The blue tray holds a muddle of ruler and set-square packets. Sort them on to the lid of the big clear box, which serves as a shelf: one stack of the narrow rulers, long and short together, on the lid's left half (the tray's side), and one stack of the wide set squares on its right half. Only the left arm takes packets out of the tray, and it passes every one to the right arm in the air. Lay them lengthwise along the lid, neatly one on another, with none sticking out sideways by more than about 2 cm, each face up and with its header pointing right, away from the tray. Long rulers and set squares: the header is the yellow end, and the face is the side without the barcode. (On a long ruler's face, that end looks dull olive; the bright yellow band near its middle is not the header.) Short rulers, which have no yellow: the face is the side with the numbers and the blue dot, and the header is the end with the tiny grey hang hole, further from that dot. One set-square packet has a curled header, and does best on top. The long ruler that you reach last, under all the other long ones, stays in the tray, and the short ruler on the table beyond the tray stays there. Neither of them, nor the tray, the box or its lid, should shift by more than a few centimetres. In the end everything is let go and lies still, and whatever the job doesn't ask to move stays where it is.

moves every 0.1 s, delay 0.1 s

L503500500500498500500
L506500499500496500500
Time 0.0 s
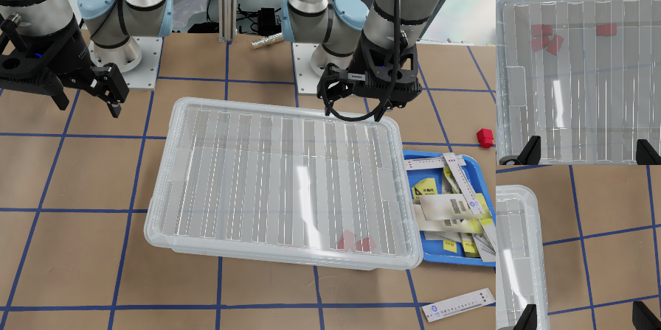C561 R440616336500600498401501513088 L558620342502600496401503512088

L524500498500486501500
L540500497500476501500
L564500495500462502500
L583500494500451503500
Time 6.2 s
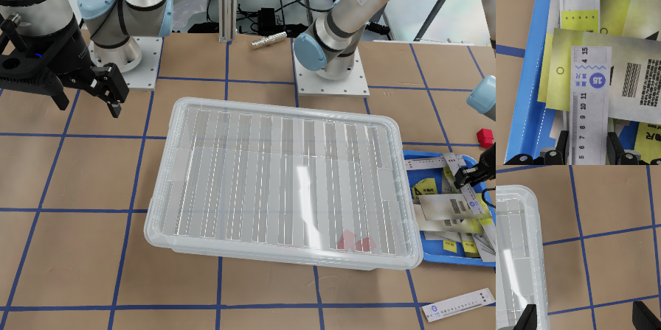C561 R440616336500600498401501513088 L668697348503600501401503484034

L500500501500500500489
L500499501500500500489
L500499501500500500489
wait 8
R500506500 L500495500
R500512500 L500491500
R501521500500500500472 L500471499
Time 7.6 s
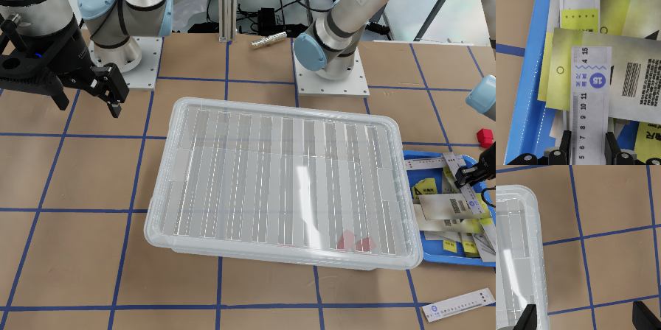C561 R440617336500600498401501513088 L667697348503600501401503484034

R503529500500499500472 L501453499
R512527501500490496472 L501431498500498500490
R521523502499481492490 L500415499500496500490
R540516504497463484481 L488404499499481500490
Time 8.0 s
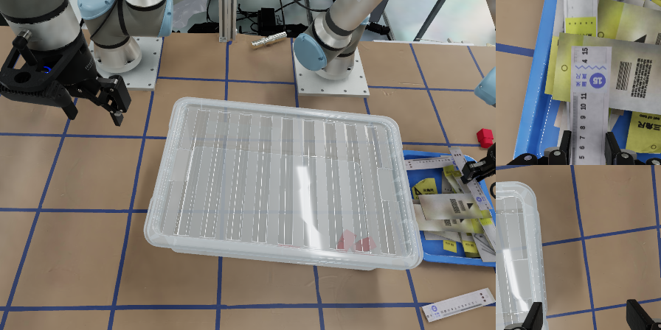C561 R442623336502600498400502509064 L667685348503600502401503484034

R555509505494448477495 L476397499499467500490
R575504507489435472500 L451394499498450500490
R589501508484428469500 L430393499498437500490
R601499509477425467500 L412398499498429500490
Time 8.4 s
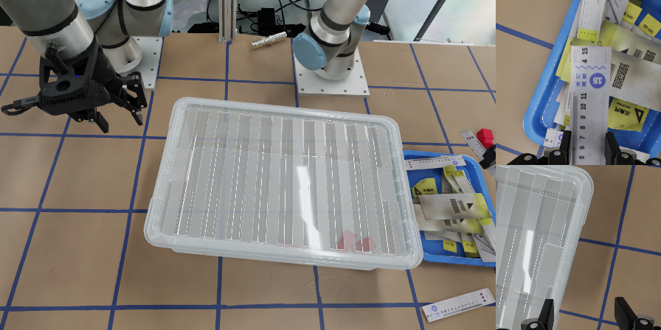C561 R456626337522597499408520465060 L660661348503600502411503455034

R610497510472424465500 L400403499498424501490
R614497510466426465500 L393423499498421501490
R617498511461429465500 L388440499499419501490
R617498511462440468500 L383459500499429501490
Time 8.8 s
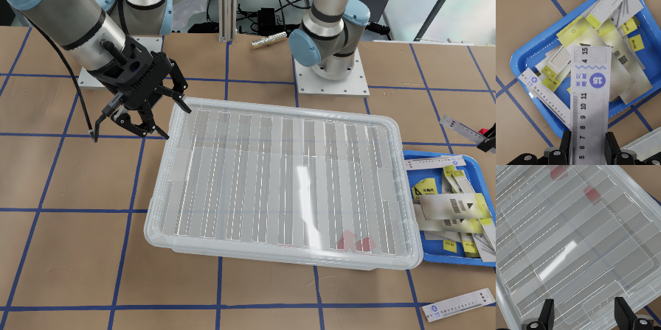C561 R483625339551586500456526414059 L639640348501600501450502413034

R617498511464449472500 L379474500499438501490
R616498512473465480500 L384484500499454500490
R616499512482477486500 L392492501500469500490
R616500513489487492500 L419496501500483500490
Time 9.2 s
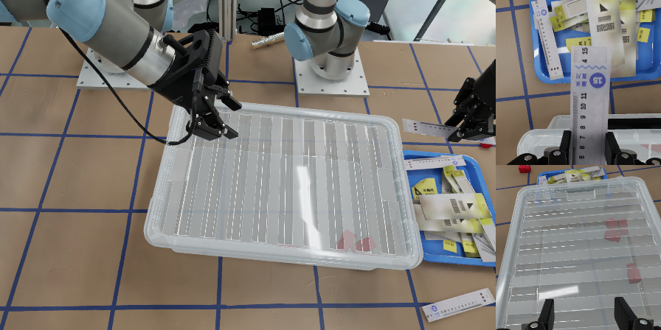C561 R511625341568573501496505400059 L612634347500600501495501400034

R617499512494493496500 L444498501500491500490
R616500512497497498500 L466499500500496500490
R616500511 L482500500
R610500511 L490500500
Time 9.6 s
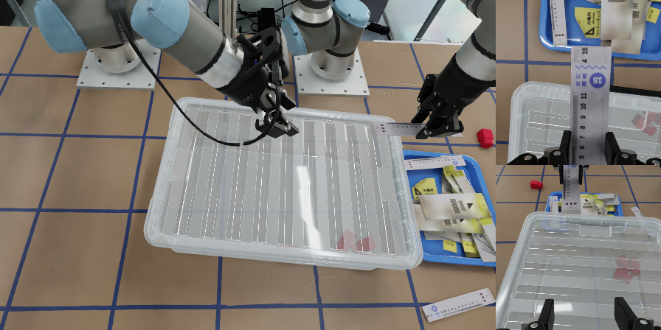C561 R542624344570571502502500400059 L599634347500600501502501400034

R605500510 L495500500
R589500509 L497500500
R576501508 L499500499
R555501506
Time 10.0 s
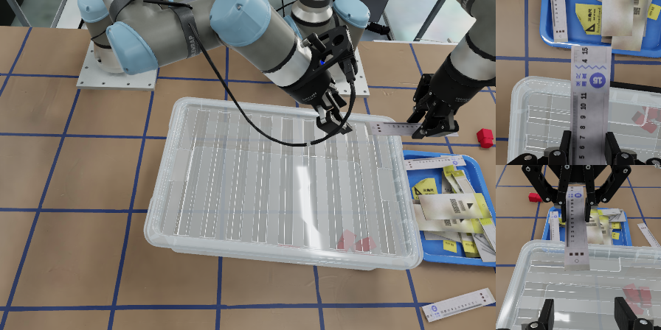C561 R564624346570571501502500400059 L598634348500600501502501400034

R539501504
R524501502
R514500501
R508500501
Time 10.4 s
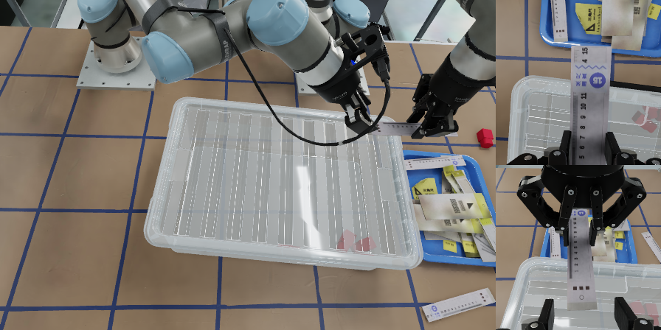C561 R571624347571571501502500400059 L598634348500600501502501400034

R504500500
R502500500
hold
hold
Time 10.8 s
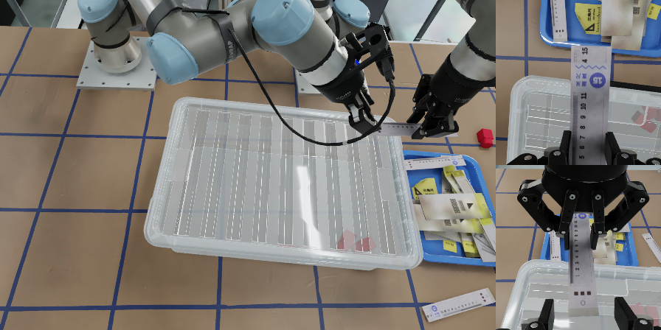C561 R572625347571571501502500400059 L598634347500600501502501400034

hold
R504502500
R507504500
R515510500499500499500
R521514500
R525519500
R528522501499500498500
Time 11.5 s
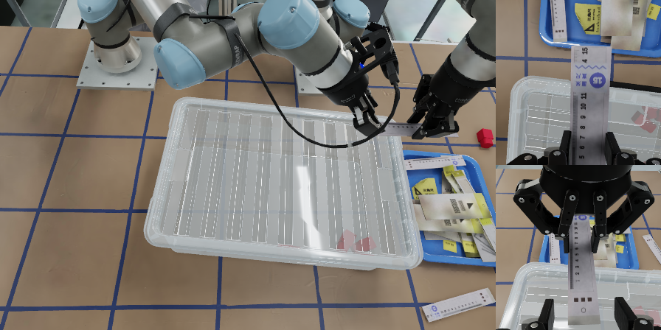C561 R576627347571570501502499400059 L598634347500600501502501400034

R524521501
R520518501
R514513500
R509508500
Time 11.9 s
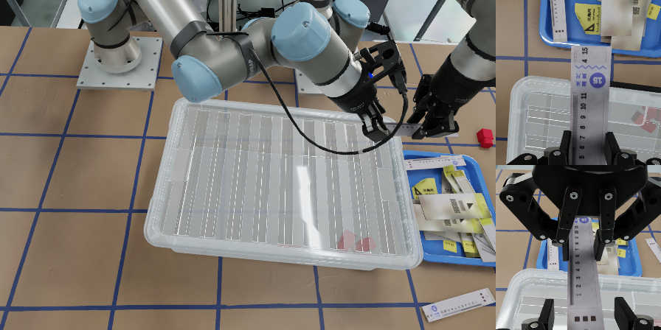C561 R582632347572570501502499400059 L598634347500600501502501400034

R505505500500500500464
R503503500500500500464
R501502500500500500464
hold
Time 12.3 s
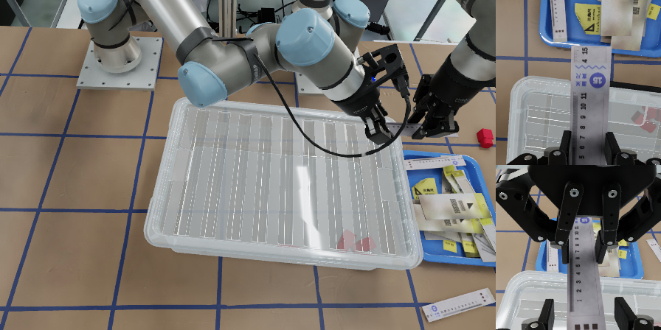C561 R583633347572569501502499400050 L598634347500600501502501400034

R500500500500500500473
R500500500500500500487
R500500500500500500489
R500500500500500500489
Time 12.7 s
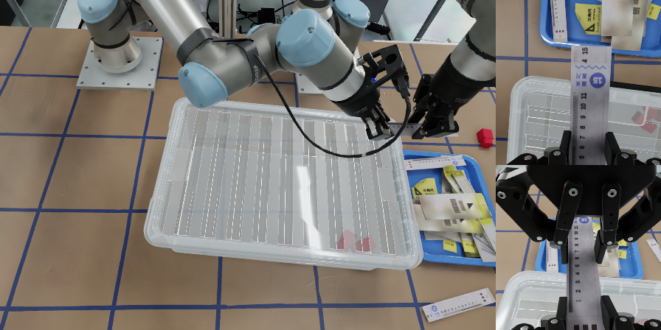C561 R583633347572569500502498400034 L598634347500600501502501400034

R500500500500500500466 L499500500500500500522
R500500500500500500466 L499500500500500500522
R500500500500500500466 L499499500500500500522
L499498500500500500522
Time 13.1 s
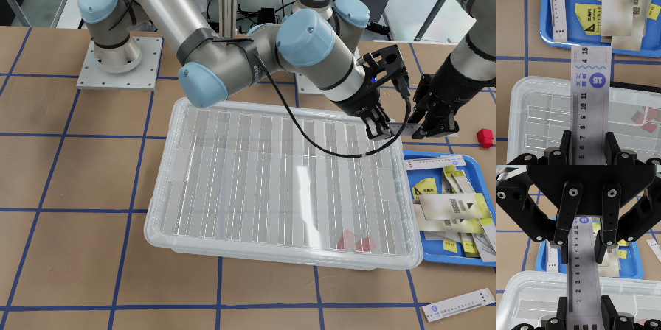C561 R583633347572569500502498400034 L598634347500600501502501400040

R499500500500500501490 L502492500500500500516
R498501500500501501490 L504485499
R489510496501505504490 L521479494
R479518491502509506490 L536475490
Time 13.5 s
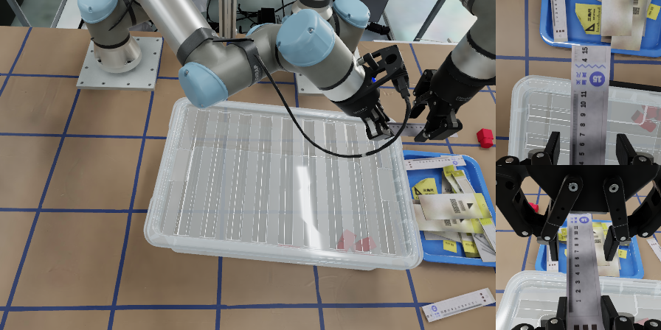C561 R582634347571570500501499400034 L599631347500600501502501400056

R465530486502509506490 L555484484499500500532
R453538481501509505490 L569495480499500500531
R445545477501506503490 L579516478499500500531
R440550475500504502490 L584534477500500500531
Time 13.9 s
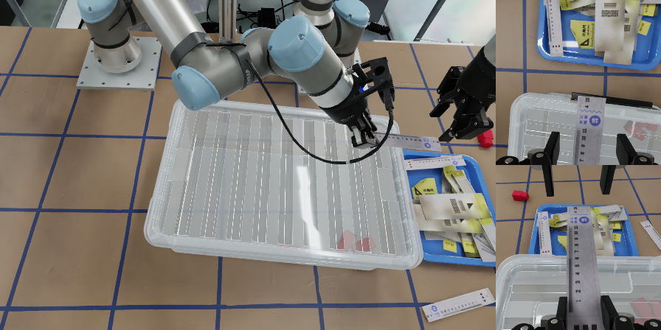C561 R574642343568573496494500400034 L611628343500600500502500400068

R439551475 L586549476500500500520
R440551475 L587558476500500500505
R450541480 L575563480
R461531484 L563566484
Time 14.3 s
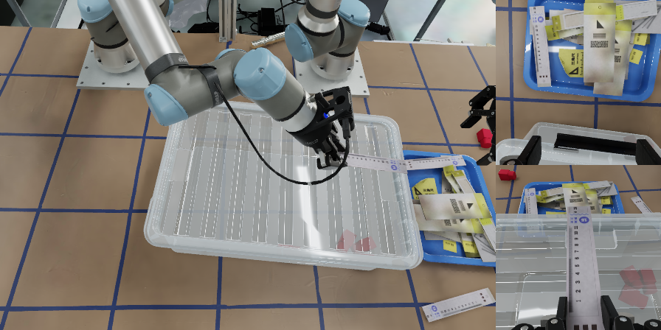C561 R559656337567574495493500400034 L634641337500600500502500400087

R474519490 L543556490
R485510494 L527545494
R492504497 L515530497
R496501498 L508518499
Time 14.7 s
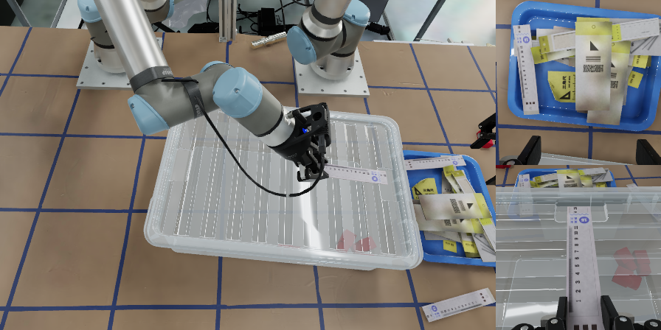C561 R554659335567574495493500400034 L642653335500600500502500400087

R497499499 L504510499
R498499499 L503506500
R499498499 L502503500
R499498500
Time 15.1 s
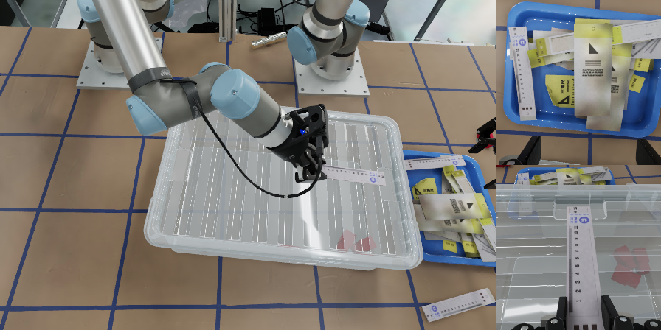C561 R554660335567574495493500400034 L642655335500600500502500400087

hold
hold
hold
hold
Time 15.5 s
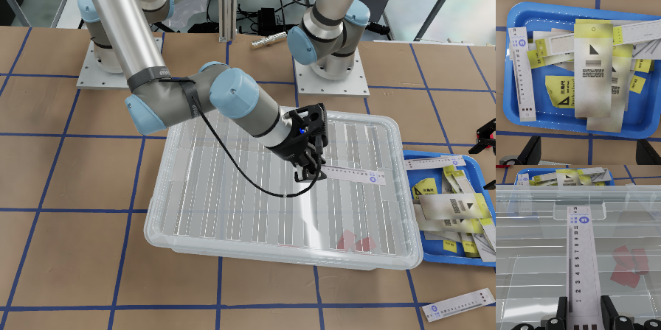C561 R554659335567574495493500400034 L643655335500600500502500400087

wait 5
R501502500 L501500499500501500500
R501503500 L503500499500503500500
R501507500 L510500497500511500500
R501510500 L516501495500519500500
R500513500 L521502494500535500500
R500515500 L525503493501548500500
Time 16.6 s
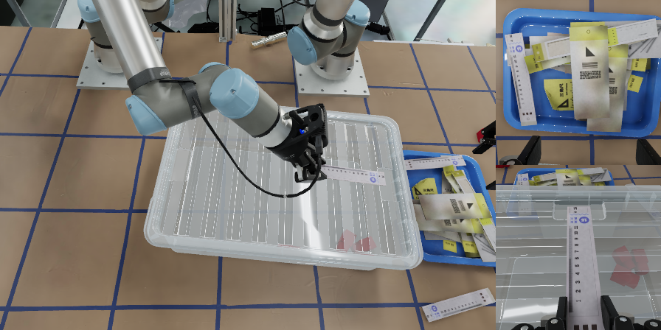C561 R554660335567574495493500400034 L645654334500600500491500400087

R500514500 L526503493501563500500
R500512500 L527503492501574500500
R500510500 L523502494501582500500
R500507500 L518502495501586500500
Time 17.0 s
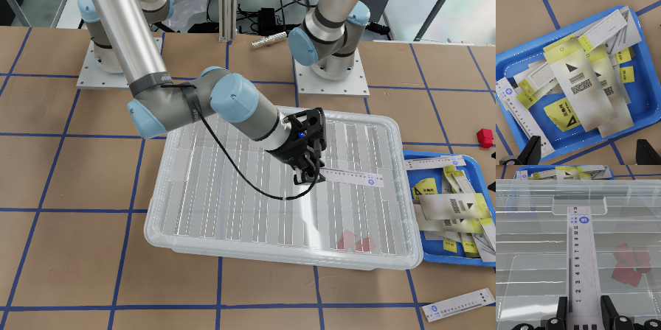C561 R554663335567574495493500400034 L651654332501600500435501424087

R500506500500500500522 L512502497501589499500
R500505500500500500522 L508503498502591499500
R500504500500500500522 L504509499502592499500
R500503500500500500522 L503515500502594499500
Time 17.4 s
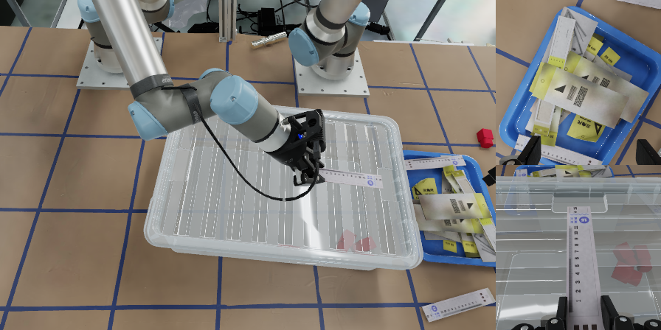C561 R554664335567574495493500400035 L654654331501600500403501476087

R500502500501500500521 L502531500502595500500
R500501500500500500507 L500546501503597500500
L500559501503597500500
L500569501503598500500
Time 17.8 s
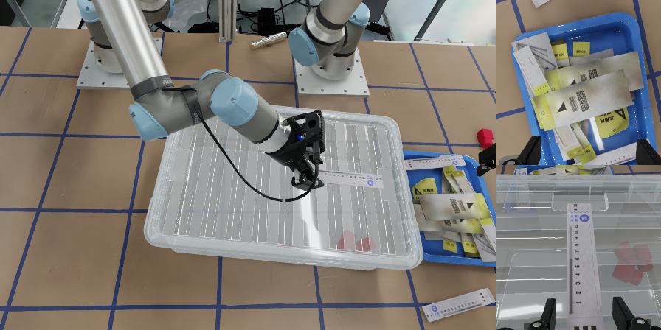C561 R554664335567574495493500400056 L654661331502600500415502553087

L499575501503592500500
L499579501503587500500
L499580501502573500500
L499578501502558500500
